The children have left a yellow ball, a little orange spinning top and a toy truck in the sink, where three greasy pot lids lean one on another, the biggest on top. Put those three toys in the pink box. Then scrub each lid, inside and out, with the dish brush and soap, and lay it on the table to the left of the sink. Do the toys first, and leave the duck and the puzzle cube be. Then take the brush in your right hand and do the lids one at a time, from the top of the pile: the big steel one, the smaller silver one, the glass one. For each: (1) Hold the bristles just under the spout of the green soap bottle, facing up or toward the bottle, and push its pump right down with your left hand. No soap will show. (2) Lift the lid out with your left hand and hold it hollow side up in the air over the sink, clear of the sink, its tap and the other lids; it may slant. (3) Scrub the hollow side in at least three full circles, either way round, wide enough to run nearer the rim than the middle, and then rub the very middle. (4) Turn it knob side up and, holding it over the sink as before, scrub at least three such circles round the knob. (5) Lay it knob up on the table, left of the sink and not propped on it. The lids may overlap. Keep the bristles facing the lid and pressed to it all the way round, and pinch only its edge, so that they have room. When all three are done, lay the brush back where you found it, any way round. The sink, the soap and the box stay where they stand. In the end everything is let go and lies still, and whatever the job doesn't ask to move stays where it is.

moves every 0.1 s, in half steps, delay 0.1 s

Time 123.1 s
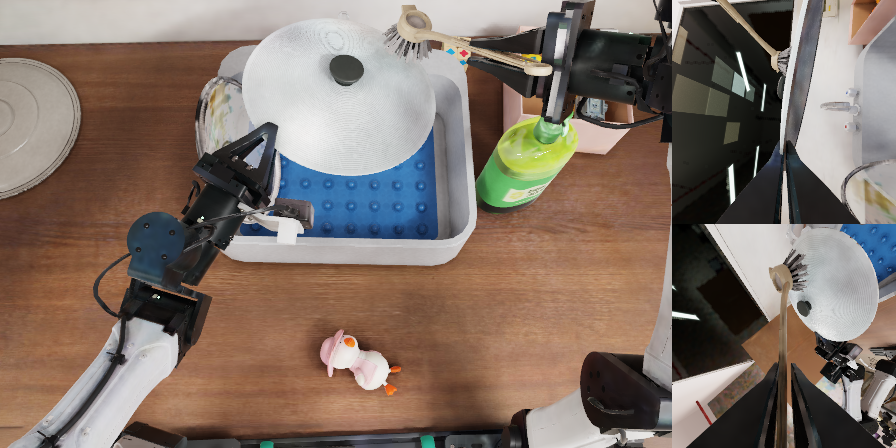C568 R531607338417536542498573432014 L481639337552485584510599512003

L493494510500494497498
L496492505
L500492503
L502492501
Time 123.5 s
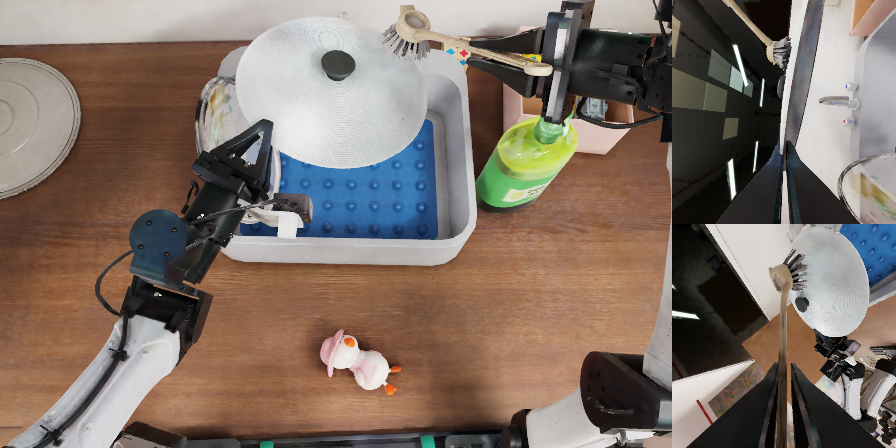C568 R531607338416536542498573432014 L479640338549485586510599511003

L502494501
hold
hold
hold
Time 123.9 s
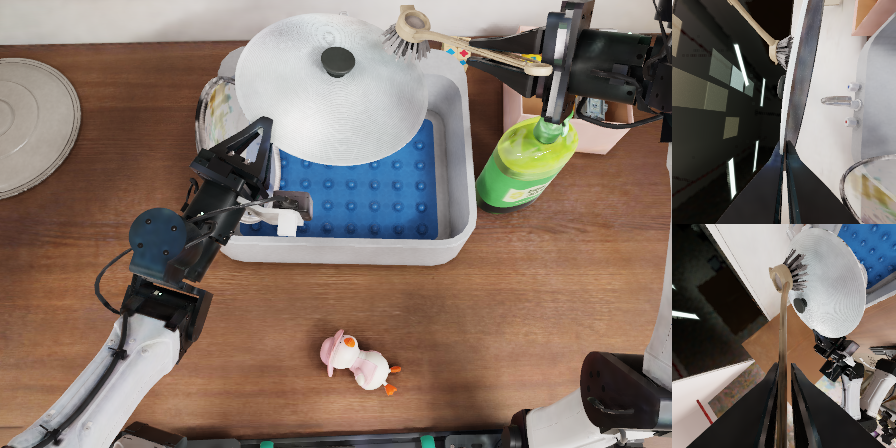C568 R531607338416536542498573432014 L479639338549485586511599512003

hold
R486542519494496491490
R471580535492492481490
R452602557485498486490
R444606568478508493490
R413560565481516498490 L501496498
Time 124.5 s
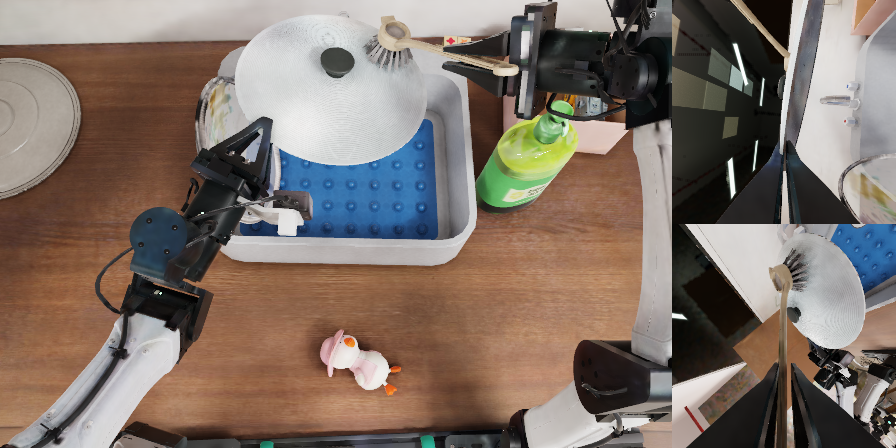C568 R526615342416540537504572431014 L479639339548485586511599511003

R383528559482518501490 L500486493
R365502516483516502490 L502484491506502499497
R367488477483516502490 L502484491506502499498
R387486430484512501490 L500484493506502499497
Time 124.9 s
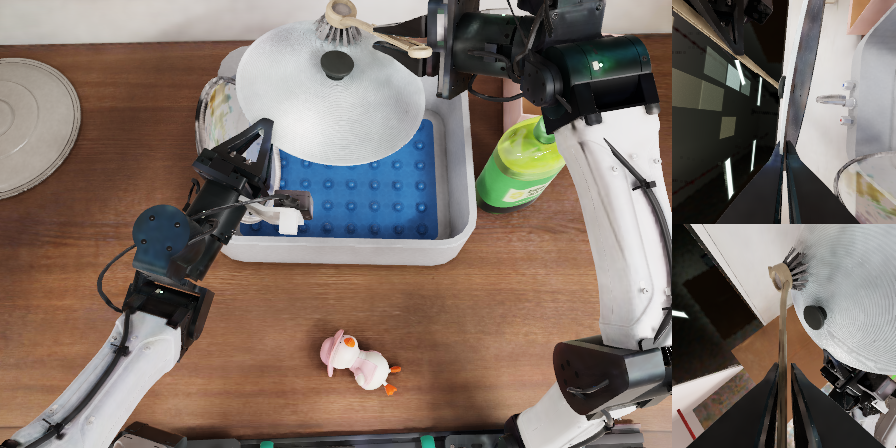C568 R506617351418539542503576435014 L479641339548487587510599509003

R404488392486508502490 L500484493
R447492362486506502490 L500484493
R481502353487504500490 L496486495
R531512366486504499490 L494488498
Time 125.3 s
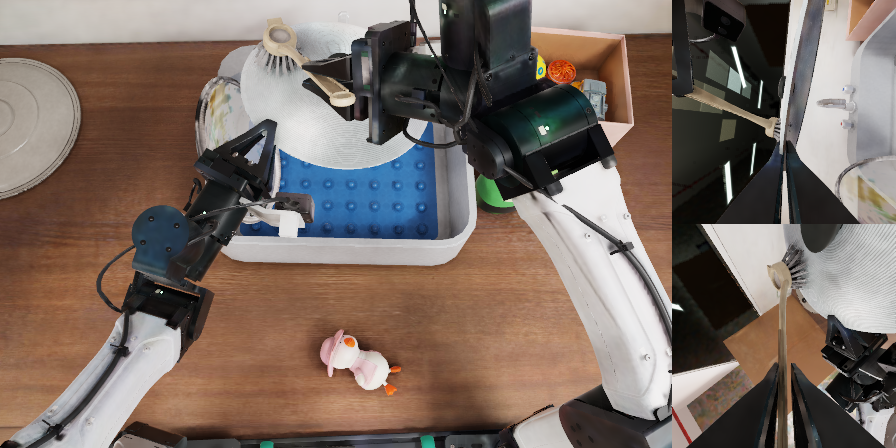C568 R490613335417538540504577436014 L480641338551487585510599509003

R566524379486502499490 L492494501503494500498
R594530408486498499490 L492498504500494500498
R609534425487492500490 L491502506500494500498
R620536480494492501490 L494504505
